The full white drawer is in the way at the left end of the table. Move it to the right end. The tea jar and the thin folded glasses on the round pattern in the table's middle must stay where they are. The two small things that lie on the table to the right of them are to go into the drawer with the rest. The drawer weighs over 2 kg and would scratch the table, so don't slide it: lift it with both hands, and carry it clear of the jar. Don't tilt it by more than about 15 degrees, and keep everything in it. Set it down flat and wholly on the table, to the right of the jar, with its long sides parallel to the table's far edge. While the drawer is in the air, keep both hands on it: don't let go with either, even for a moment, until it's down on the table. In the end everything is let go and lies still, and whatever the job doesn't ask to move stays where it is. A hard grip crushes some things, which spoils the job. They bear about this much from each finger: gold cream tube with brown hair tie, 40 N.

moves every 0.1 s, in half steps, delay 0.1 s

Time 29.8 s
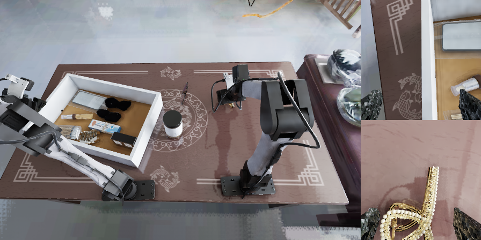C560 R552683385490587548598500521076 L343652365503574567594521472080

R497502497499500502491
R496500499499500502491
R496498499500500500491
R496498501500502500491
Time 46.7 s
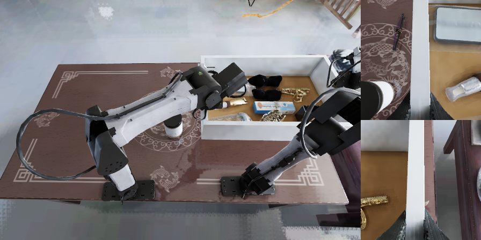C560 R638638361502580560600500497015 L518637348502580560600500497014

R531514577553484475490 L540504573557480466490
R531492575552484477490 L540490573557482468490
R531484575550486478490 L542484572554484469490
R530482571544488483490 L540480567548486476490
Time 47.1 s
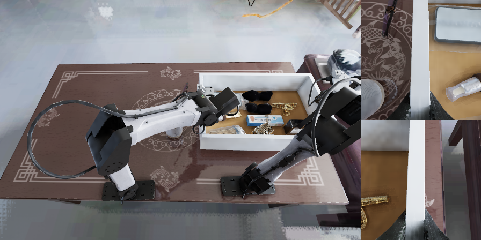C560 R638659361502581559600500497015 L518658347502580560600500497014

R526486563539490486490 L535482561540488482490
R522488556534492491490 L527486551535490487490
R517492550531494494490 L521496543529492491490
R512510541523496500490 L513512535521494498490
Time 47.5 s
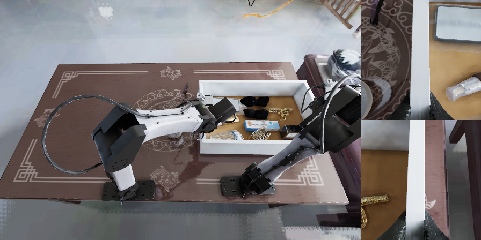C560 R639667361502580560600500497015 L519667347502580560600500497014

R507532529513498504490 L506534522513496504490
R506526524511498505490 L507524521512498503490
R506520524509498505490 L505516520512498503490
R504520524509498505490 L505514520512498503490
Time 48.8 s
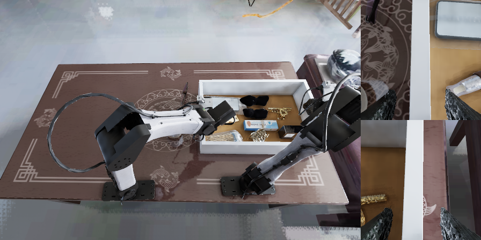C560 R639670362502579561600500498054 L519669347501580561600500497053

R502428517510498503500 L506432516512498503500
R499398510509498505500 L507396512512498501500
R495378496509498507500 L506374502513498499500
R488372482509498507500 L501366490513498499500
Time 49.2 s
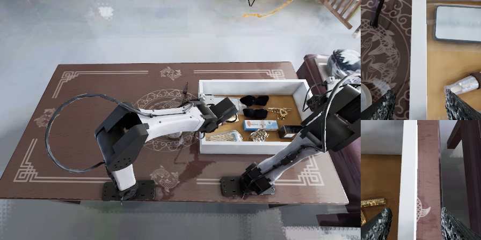C560 R642661364503578562600498498054 L520662348501580560600501497054

R482396476506498508500 L496386484512496501500
R480418476506498508500 L491412487512494501500
R480448484506496510500 L487442496512494503500
R482464491508496508500 L486456505513494504500
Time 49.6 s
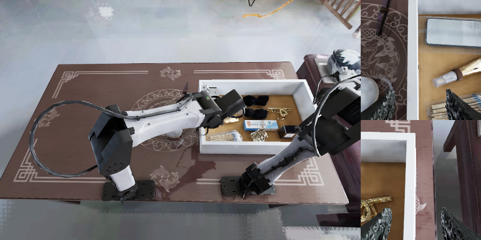C560 R641651361503579562600499496054 L521652344502580560600501495054

R486466498509496507500 L492456512515494500500
R489464501512496503500 L498454516518494497500
R491464502512496503500 L502452517518494497500
R493462504512496503500 L502452517518494495500
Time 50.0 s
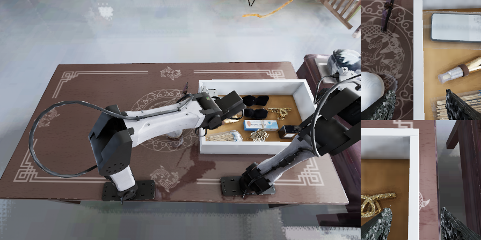C560 R640651360501579561600501497054 L520652343500581559600503496054

R493464504510496501500 L502456517516494496500
R494470507508496500500 L498468514513496497500
R493484504506496502500 L497484510508498500500
R497494503 L499496504
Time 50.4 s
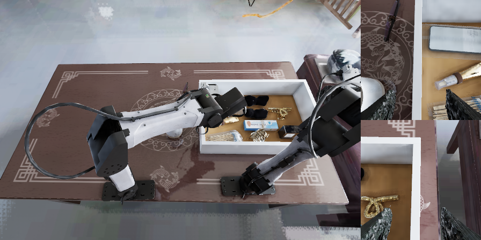C560 R639646360500576565600501498054 L520646345501576564600501498054

hold
R502506501
R504506499 L502504501
R502506499 L502504501
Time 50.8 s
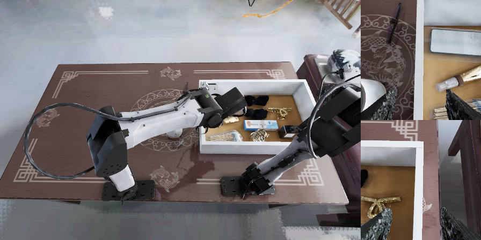C560 R639646360499576565600502499054 L520646345500576565600501498054

R502506499 L502504501
R502506501 L501504498
R502506501 L501504498
R502506501 L501504498
R502506501 L501504498
R502506501 L501504498
R502506501 L500504500
R502506501 L500504500
R502506501 L501504498
R502506501 L500504500
R502506501 L500504500
R502506501
R502506501 L501504498
R502504501 L501504498
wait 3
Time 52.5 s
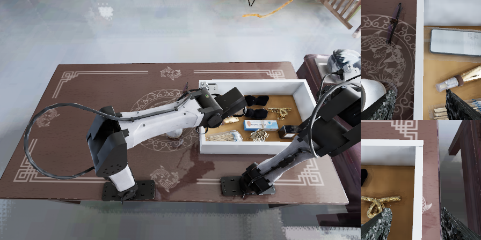C560 R639646360499576565600502499054 L520646345500576565600501498054

hold
hold
hold
hold
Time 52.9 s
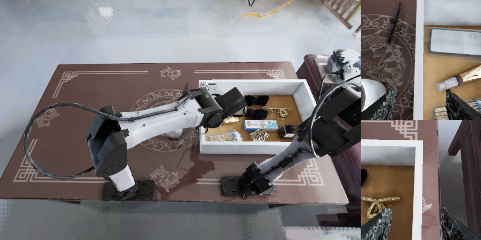C560 R639646360499576565600502499054 L520646345500576565600501498054

done
